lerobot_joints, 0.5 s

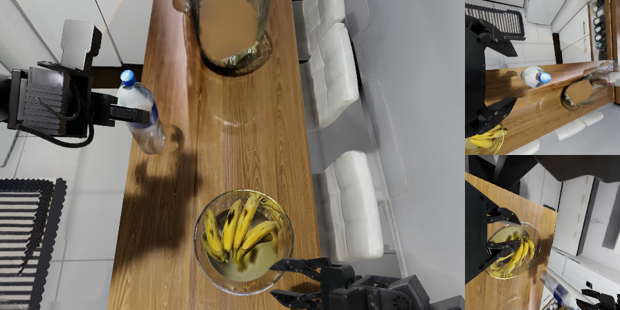R joints 33 -50 -21 -157 -11 31 66, 240 -113 163, 13 74 -65, 98 1 21, 42. L joints -98 45 -73 -76 148 69 69, 581 221 282, 44 -9 -89, -17 -98 1, 103. Camera 233 11 859, 40 -5 -92, -3 -100 4
{"right_j1.pos": 33.1, "right_j2.pos": -49.7, "right_j3.pos": -21.2, "right_j4.pos": -157.1, "right_j5.pos": -10.5, "right_j6.pos": 30.9, "right_j7.pos": 66.2, "right_grip.pos": 41, "left_j1.pos": -97.8, "left_j2.pos": 45.3, "left_j3.pos": -72.6, "left_j4.pos": -76.0, "left_j5.pos": 147.8, "left_j6.pos": 69.1, "left_j7.pos": 69.0, "left_grip.pos": 100}

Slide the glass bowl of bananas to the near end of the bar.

{"done": true}
